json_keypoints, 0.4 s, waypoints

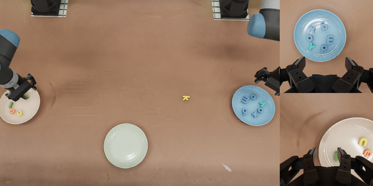R 557 -490 80, 0 2 -100, 76 -65 -1, 45. L 534 562 161, -1 1 -100, -56 -83 0, 85. Camera 876 51 1055, -32 -3 -95, -3 100 -2
{"right": {"points": [557.6, -492.4, 199.6, 532.1, -469.2, 80.1, 582.0, -511.4, 79.2]}, "left": {"points": [534.4, 561.2, 281.0, 504.4, 518.6, 160.9, 563.1, 605.1, 161.1]}}

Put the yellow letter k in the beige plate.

{"right": {"points": [554.4, -333.8, 212.6, 528.3, -309.0, 93.5, 583.6, -345.2, 92.1]}, "left": {"points": [534.5, 561.2, 280.7, 504.3, 518.5, 160.7, 563.1, 605.2, 160.8]}}
